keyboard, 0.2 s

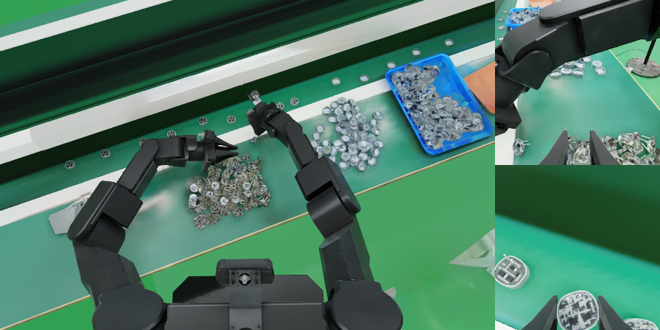R 11 1201 634, -49 65 58, 76 0 65, 28. L -41 1076 446, 96 26 11, 12 -3 -99, 16. Camera 1226, 0 94 35, 100 0 0

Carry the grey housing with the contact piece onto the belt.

R> a1 x5
